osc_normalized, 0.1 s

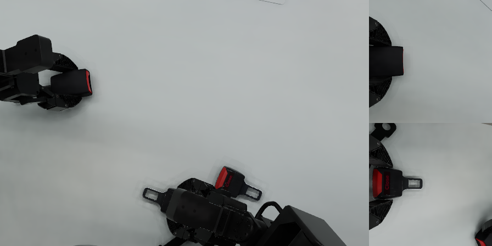R 154 17 22, 7 54 -84, 99 -13 0, 53. L 336 270 20, 19 -51 -84, -93 -36 0, 50. Camera 160 9 970, 15 3 -99, 21 -98 0

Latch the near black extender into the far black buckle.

[0.000, 0.000, 0.000, 0.000, 0.000, 0.000, 0.78, 0.006, 0.000, 0.000, 0.000, 0.000, 0.000, 0.83]
